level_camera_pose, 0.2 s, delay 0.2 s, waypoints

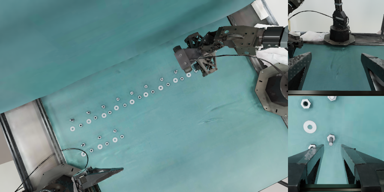R 190 709 210, -16 98 -7, -44 -1 90, 21. L -45 453 -161, 89 -3 45, 45 0 -89, 62. Camera 760, 0 99 11, 100 0 0
R548677302484598493456499590021 L489613210589497545545500411062

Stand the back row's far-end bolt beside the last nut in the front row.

R548678302485599493457500591021
